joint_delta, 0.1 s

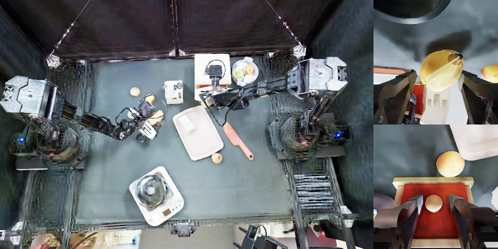R joints -14 12 30 -48 50 112, 197 -140 60, 58 -2 -81, 5 100 0, 39. L joints -1 14 52 -64 -37 28, 109 95 23, 52 -58 -63, 74 67 0, 50. Camera -284 -14 951, 36 -1 -93, -5 -100 0

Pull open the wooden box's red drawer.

R496498498496504501499 L499506501501495497499
